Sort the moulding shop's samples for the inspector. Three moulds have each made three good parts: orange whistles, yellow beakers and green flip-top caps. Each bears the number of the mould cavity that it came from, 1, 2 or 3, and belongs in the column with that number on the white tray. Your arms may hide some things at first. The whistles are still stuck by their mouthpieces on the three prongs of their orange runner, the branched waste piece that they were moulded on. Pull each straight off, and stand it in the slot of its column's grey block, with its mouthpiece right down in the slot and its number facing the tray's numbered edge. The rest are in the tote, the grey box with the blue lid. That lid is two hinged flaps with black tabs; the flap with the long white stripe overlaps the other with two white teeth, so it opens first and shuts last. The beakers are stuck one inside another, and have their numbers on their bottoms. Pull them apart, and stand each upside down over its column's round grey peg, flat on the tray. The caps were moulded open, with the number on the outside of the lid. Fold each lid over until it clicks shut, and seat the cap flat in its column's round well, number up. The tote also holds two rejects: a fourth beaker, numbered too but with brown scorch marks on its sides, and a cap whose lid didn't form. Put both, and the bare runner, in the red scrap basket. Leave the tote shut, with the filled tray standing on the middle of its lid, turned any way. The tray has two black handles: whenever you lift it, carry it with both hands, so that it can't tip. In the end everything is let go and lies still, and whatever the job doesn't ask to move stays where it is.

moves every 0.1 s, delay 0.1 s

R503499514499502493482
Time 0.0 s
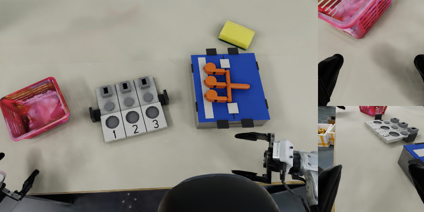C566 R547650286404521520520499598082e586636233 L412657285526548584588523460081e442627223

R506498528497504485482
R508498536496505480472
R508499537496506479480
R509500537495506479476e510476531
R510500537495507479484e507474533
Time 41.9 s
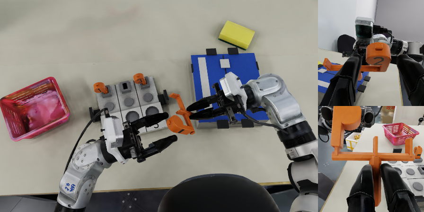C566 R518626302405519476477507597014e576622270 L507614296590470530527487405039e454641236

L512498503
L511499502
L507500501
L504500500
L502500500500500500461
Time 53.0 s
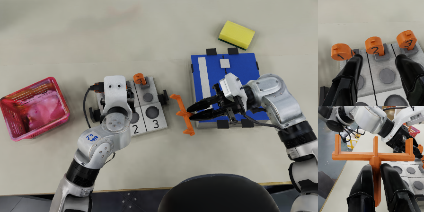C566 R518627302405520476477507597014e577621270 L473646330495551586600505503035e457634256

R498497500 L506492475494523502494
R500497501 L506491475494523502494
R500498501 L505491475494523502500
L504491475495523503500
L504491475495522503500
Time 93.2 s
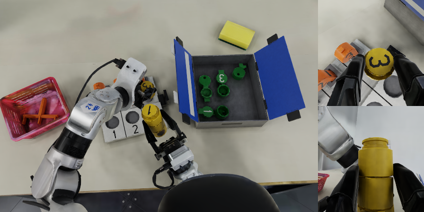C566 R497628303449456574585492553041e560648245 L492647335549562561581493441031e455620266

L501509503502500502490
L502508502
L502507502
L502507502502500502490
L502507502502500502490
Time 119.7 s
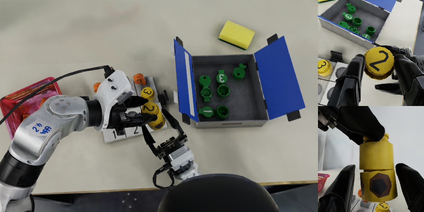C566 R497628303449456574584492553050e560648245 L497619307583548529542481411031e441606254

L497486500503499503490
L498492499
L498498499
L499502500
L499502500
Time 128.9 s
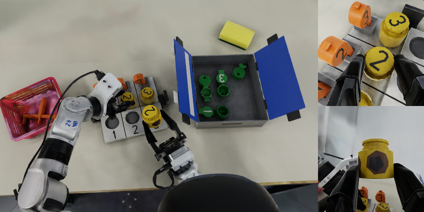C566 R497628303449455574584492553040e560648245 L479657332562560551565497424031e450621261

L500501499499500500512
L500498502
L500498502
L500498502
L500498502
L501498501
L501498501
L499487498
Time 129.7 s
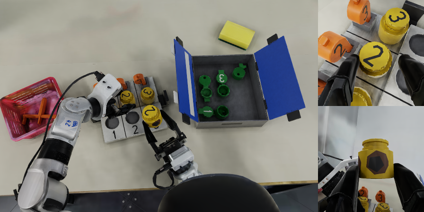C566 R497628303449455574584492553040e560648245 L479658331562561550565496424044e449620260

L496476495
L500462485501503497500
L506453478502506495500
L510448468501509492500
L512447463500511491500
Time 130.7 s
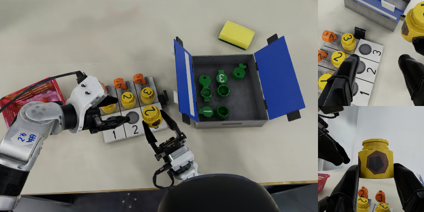C566 R497628303449455574584492553040e560648245 L482624307577554535549487414044e438603246

L517478486501505495500
L513488496502502497500
L510491499502501498500
L509492499
L508492499501501498500
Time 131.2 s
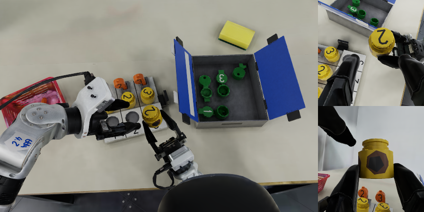C566 R497628303449455574584492553040e560648245 L488619303580551531544485411044e438600245

L508493499
L505494500
L503496501
L501496501
L501496501
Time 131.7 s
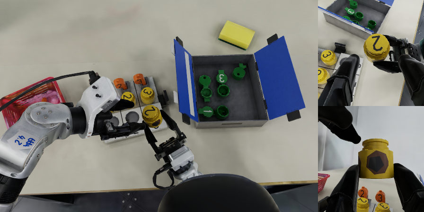C566 R497628303449455574584491553040e560648245 L491618303581551530543484411044e438601246

L500496501
L500496502
L500497502
L500497501
L500497501
hold
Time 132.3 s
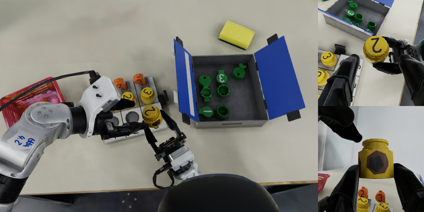C566 R497628303449455574584491553040e560648245 L491618303581550530543485411044e438601246

hold
hold
L505503503499500499500
L510506505498500499500
L510508505497500500500
L507510503497500501500
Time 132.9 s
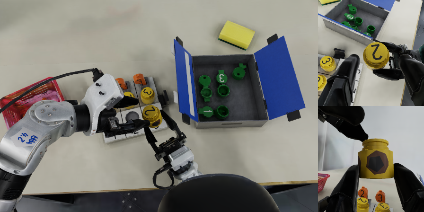C566 R497628303449455574584491553040e560648245 L493618304583548530542483411044e439602248

L506509503
L506508502
L506506502
L506506502
L507506502
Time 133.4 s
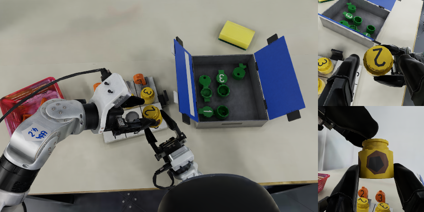C566 R497628303449455574584491553040e560648245 L496620306583548529542482411044e440604251

L505506501
L503504500
L501503499
L501502499499500501460
L501502499499501501460
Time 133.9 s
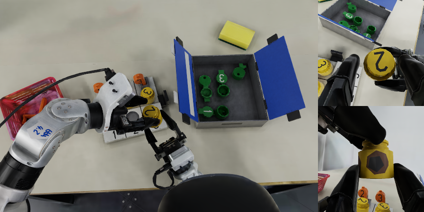C566 R497628303449455574584491553041e560648245 L497621306582548529542481411038e440605252

L501502500499500501470
L500502500499500501471
L500502499500500501471
hold
hold
hold
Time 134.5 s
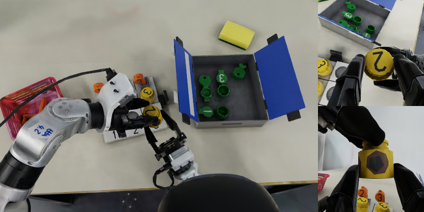C566 R497628303449455574585492553041e560648245 L498621306582549529542482411031e440605252

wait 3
R500499500500500500514
R500499500500500500513
R500499500500500500511
L501497501
L501497501
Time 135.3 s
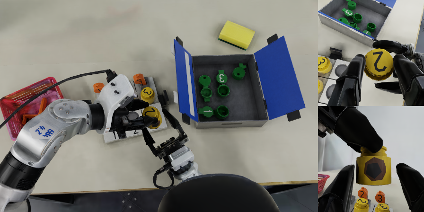C566 R497628303450455574584492553052e560648245 L497622306581550529543481412031e440605252

L501497501
L501497501
L500497501
hold
R506506492
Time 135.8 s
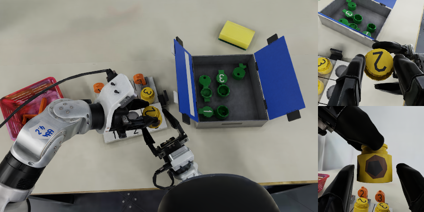C566 R497628303450455574585492553052e561648244 L497622306582550529543482411031e440605253

R511512483
R517511482497499499500 L496492502
R521507486494499498500 L493485503500499500490
R525502497488499496489 L479492508499493502490
R528500505483500495489 L467502511499488503490
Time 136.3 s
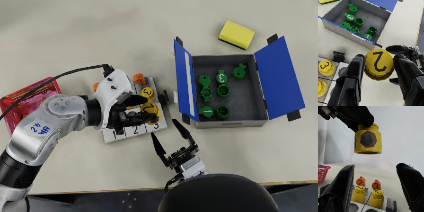C566 R504632298447461576584491554050e567647240 L496618307581550531544483412031e440604252

R523498507486500496493 L471505510500490503490
R520499507486500496491 L471505510501490503490
R521501508486500496492 L468507512501489503490
R523502508485501495500e519487494 L462509513501486503490
R523502508485501495491e517487495 L463508514502487503490
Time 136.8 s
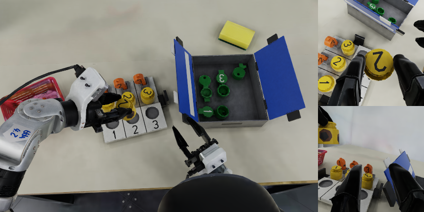C566 R514632301444483581583494556034e579641238 L481622311572554543559484421031e438601247

R523503509485501495491 L462507514502486504490
R523503509485501495495 L462507515502486504490
R523504509485501495492 L461509515502486504490
R522505509485501495492 L460509515502486504490
R522504509486501495500 L460509514502486505490
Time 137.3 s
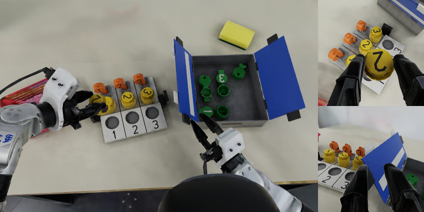C566 R524634305444509582582499557019e587633239 L462627316558557558576489436031e437600243

R521504510486501495500 L459509514501486505490
R521505510486501494500 L458511513501485505490
R521505510486501495500 L458513513500485505490
R522507511486501494500 L459512512500486505490
R522507512486502494500 L458513512499485505490
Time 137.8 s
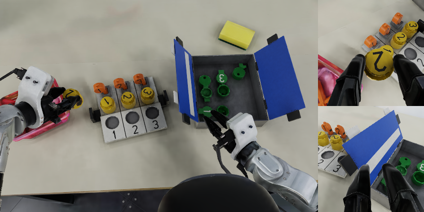C566 R530637307444529578582502558018e592625242 L447630320542559569587495451031e437601243

R521507512486502494500 L458513512500485505490
R521508512485502495500 L458513512500485505490
R522509513485502495500 L457513511500486505490
R522509512486503495500 L457513510499486506490
R523513513483503493500 L462520508499487505490
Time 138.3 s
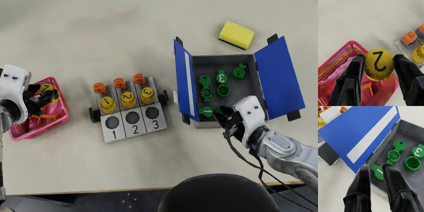C566 R537640311447550569581506558018e594617249 L429634325523560577596500471031e438605247

R524516514480502492500 L466527506499489505490
R526520515478502491500 L478520502499493504490
R527524514477503490500 L488508500499497503490
R524523513479503491500 L496501499
R523522512481504491500 L497501499
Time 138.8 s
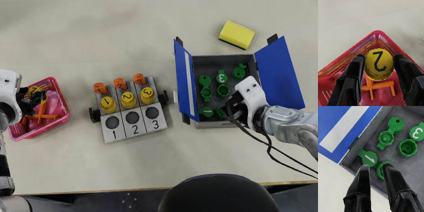C566 R542647317454573550581512557018e590612259 L420641327512561578598504482031e440609251

R522518510485504493500 L499503499
R517510508491504495500 L500502499
R515507508494504496500
R511504508495503497500
R511503510495503497500
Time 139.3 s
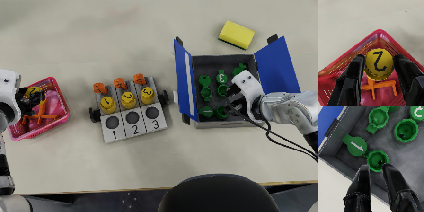C566 R547654319462586535583514555018e585611267 L419641327511562578598505482031e440608251

R512503509495503497500
R511503509496503497500
R511502509496503498500
R510501509497503498500
R509499508498503499500
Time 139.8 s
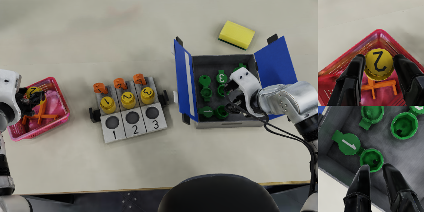C566 R549657321466590527583515553018e581609271 L419641327511562578598505482031e440608251

R507497506500503499500
R506495505502503500500
R504494506502503500500
R503493506502502501500
R504493506502503501500
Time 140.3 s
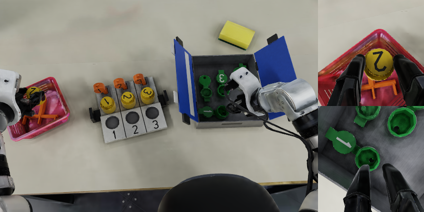C566 R550658321468591525584515553018e580609272 L419641327511562578598505482031e440608251

R502494505502502501500
R502495504
R502498502
R501498501
hold
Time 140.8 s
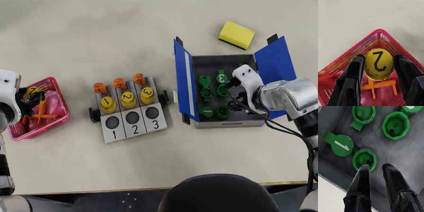C566 R550657322468591527585515551018e580609272 L419641327511562578598505482031e440609251

hold
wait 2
R499508501500499500500 L500511500
R498515502500498500500 L500522500
R497520503 L499528500
R497522501 L498528500
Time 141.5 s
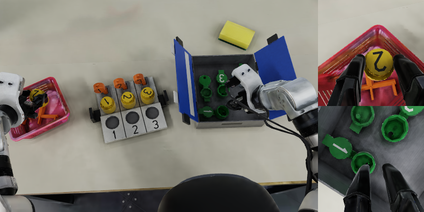C566 R550659323467590528584515552018e579609273 L420646327512562577598504481031e441610252

R498518500 L497525500
R498515500 L497522499
R499510499 L498514498
R500507499 L499507498
R501505498 L500504499500500500518
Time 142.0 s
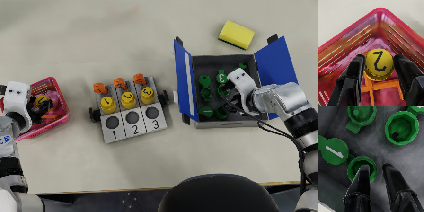C566 R549664324467590528584515552018e577612273 L419654327512562578598504482031e442615253

R500505498 L500503500500500500518
R500505497 L500503499500500500514
R500505497 L500503499
R499503498 L501502500
hold
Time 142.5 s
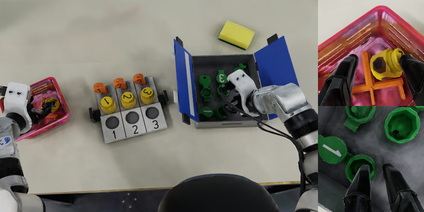C566 R549665324467590527584515552018e578612273 L419655327512562578598505482047e442615253

hold
R499501500500499500482
R500501500500499500482
R500500500500500500495
hold
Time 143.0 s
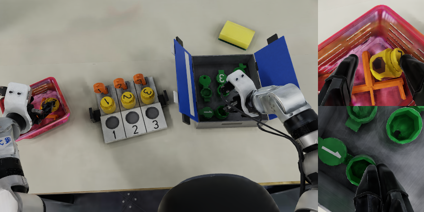C566 R549665324467590527584515553005e577612273 L419655327512562578598504482047e442615253

hold
hold
L500486495
L499471491
L502469492
L508468493501501496500
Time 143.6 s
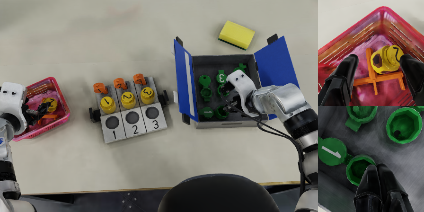C566 R549665324467590527584515553004e578612273 L418648324511563577598506482047e440611249

L510468489499502494500
R500489500 L518473485498504489490
R500478500501499500496 L526482483497506484490
R497468499506498502496 L534491482496508480485
R495465499512497504496 L536491482497509478490
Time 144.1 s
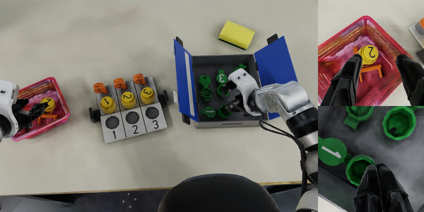C566 R550661323469591527584513552004e579611272 L424641318522564574597493478036e437605243

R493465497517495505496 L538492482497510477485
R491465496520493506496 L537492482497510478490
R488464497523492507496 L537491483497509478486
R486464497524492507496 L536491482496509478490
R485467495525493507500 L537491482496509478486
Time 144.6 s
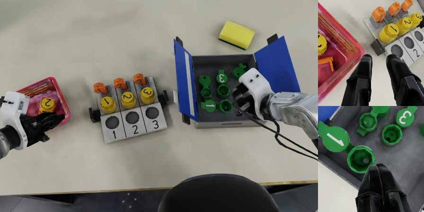C566 R550650320462581545580505560001e588609263 L440642310552557564585460467012e436604239

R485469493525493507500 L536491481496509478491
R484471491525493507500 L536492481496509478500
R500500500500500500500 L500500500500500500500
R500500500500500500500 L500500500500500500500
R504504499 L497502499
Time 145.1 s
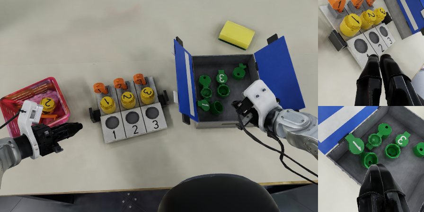C566 R548644317455567559576495564000e594608253 L452642304569547555571441462000e436605237

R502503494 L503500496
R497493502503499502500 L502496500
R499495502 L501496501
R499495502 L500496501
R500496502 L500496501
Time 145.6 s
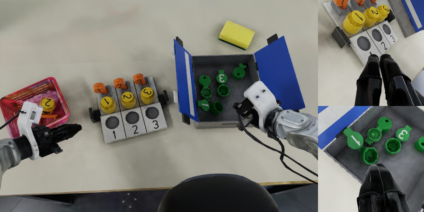C566 R549646316456568558577496564000e594608253 L452643304569548555571440463000e436605237

R500497501 L500497501
R500498501 L500498501
hold
hold
hold
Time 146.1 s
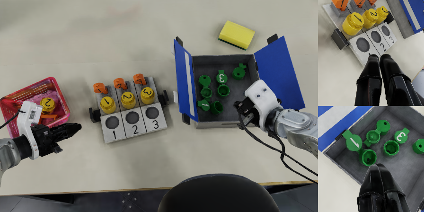C566 R549645317455567559577495564000e594608254 L452642304569547555571440462000e436605237

R500504503494503504514
R500509505489506508509
R501513507485508510510
R501516505483508510500
R501515506482507510506
R501515505482507510500
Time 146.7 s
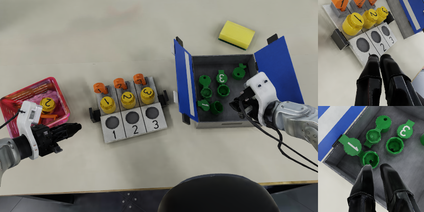C566 R548647320452571552582515556014e591611258 L452642304569547555571440462000e436605237

R502516505482508510500
R501516505483508510500
R501511502488505506500
R501509502489504505500
R499508502490503506500
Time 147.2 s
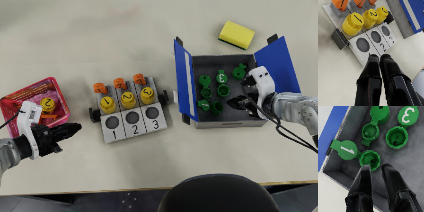C566 R549652323448575541584536541016e586613265 L452642304569547555571440462000e436605237

R498508503490504506500
R501510502490504505500
R501509503490503505500
R501509504490503504500
R501508502492503502500
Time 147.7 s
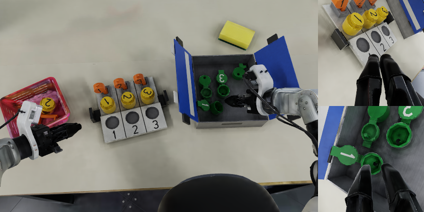C566 R548654325442574534581551529016e582613269 L452642304569547555571440462000e436605237

R502507499495502500500
R501504498
R499501499
R499502499
R498502499
